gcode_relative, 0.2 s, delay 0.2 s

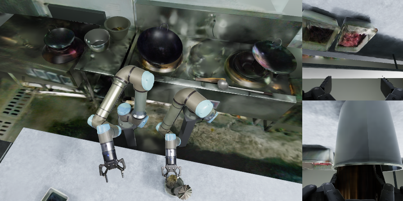R -594 27 164, -92 12 -38, -14 -99 1, 65. L -581 373 399, -88 -13 -46, 11 -99 7, 87. Camera -848 204 1561, 56 -8 -83, -14 -99 0

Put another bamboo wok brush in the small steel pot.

T1 G91 G1 X0.6 Y0.9 Z-3.5 A0.0 B0.0 C0.0 S25.2
T2 G91 G1 X0.0 Y0.0 Z0.0 A0.0 B0.0 C0.0 S87.2
